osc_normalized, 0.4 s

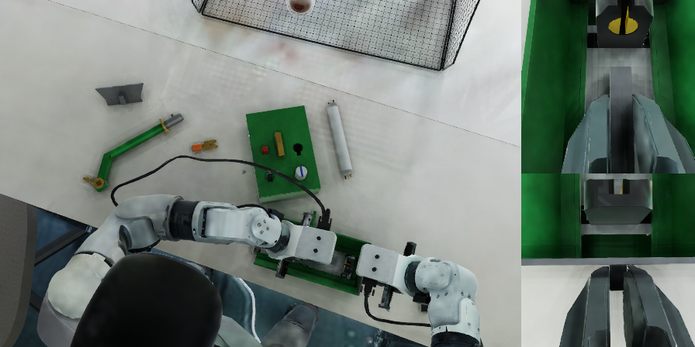R 210 -228 24, -2 50 -87, 100 4 0, 9. L 206 -143 23, 2 -72 -69, -100 -4 1, 12. Camera 83 -81 889, 26 10 -96, 33 -95 -1

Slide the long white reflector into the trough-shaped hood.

[0.000, 0.000, 0.000, 0.000, 0.000, 0.000, 1.00, -0.001, -0.049, 0.004, 0.000, 0.000, 0.000, 1.00]
